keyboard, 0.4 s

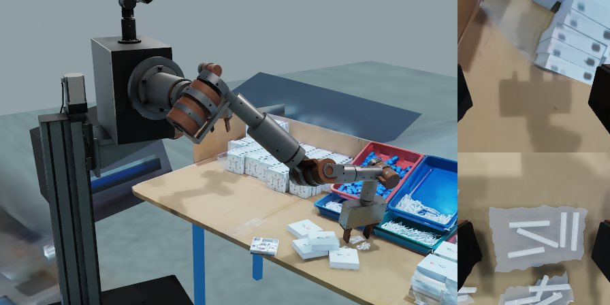R 433 889 1612, -8 98 21, 93 0 36, 72. L -39 718 2281, 23 96 13, 89 -16 -42, 72. Base. Camera 910, 0 34 94, 100 0 0

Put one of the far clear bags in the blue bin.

R> f3 w2 L> x1
